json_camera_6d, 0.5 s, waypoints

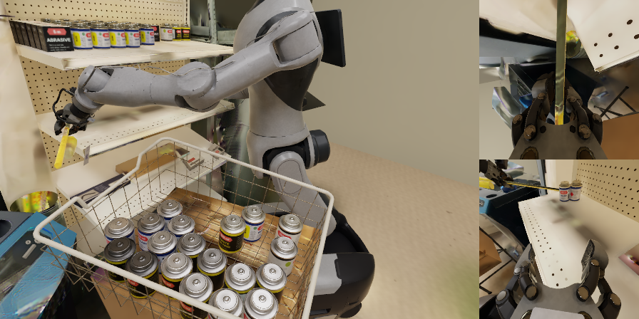R -318 -305 1349, -90 29 -34, -44 -45 78, 94. L -591 -93 925, -73 52 44, 67 44 60, 10. Camera 156, 7 -88 -46
{"right": {"position": [-0.318, -0.305, 1.349], "rotation": [-0.075, -0.846, -0.528, -0.439, -0.447, 0.779], "gripper": 0.094}, "left": {"position": [-0.591, -0.093, 0.925], "rotation": [-0.116, -0.733, 0.670, 0.672, 0.439, 0.596], "gripper": 0.010}}

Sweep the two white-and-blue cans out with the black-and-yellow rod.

{"right": {"position": [-0.317, -0.304, 1.349], "rotation": [-0.077, -0.844, -0.530, -0.441, -0.448, 0.778], "gripper": 0.094}, "left": {"position": [-0.574, -0.095, 0.941], "rotation": [0.056, -0.723, 0.689, 0.722, 0.506, 0.473], "gripper": 0.000}}
